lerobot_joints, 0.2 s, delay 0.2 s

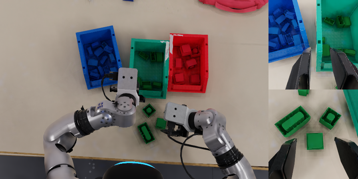R joints -35 -53 22 -18 15 41 69, 249 -77 59, 5 69 -72, 100 -10 -2, 52. L joints -64 30 -44 -13 -106 29 91, 346 41 113, 76 3 -65, 4 -100 0, 25. Camera 40 -7 1067, 28 3 -96, 11 -99 0
{"right_j1.pos": -35.0, "right_j2.pos": -53.5, "right_j3.pos": 21.5, "right_j4.pos": -18.2, "right_j5.pos": 15.0, "right_j6.pos": 41.4, "right_j7.pos": 68.6, "right_grip.pos": 64, "left_j1.pos": -63.7, "left_j2.pos": 30.0, "left_j3.pos": -44.5, "left_j4.pos": -13.3, "left_j5.pos": -105.9, "left_j6.pos": 29.1, "left_j7.pos": 91.5, "left_grip.pos": 31}

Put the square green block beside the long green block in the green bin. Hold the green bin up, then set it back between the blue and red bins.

{"right_j1.pos": -34.3, "right_j2.pos": -52.6, "right_j3.pos": 22.3, "right_j4.pos": -16.9, "right_j5.pos": 14.0, "right_j6.pos": 39.7, "right_j7.pos": 67.9, "right_grip.pos": 61, "left_j1.pos": -63.5, "left_j2.pos": 29.4, "left_j3.pos": -45.1, "left_j4.pos": -10.3, "left_j5.pos": -103.4, "left_j6.pos": 28.9, "left_j7.pos": 88.1, "left_grip.pos": 29}
